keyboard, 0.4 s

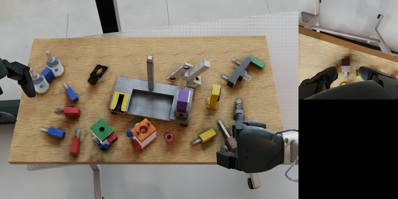R 162 683 239, -17 91 39, -93 -1 -36, 38, tips -27 55 124, -26 100 122, -53 37 50. L -256 556 281, 58 73 -34, 38 13 92, 50, tips 22 51 121, 23 108 118, 49 35 46. Camera 803, -3 89 46, 100 3 0

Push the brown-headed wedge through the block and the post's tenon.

R> f1 w1 x3 L> z6
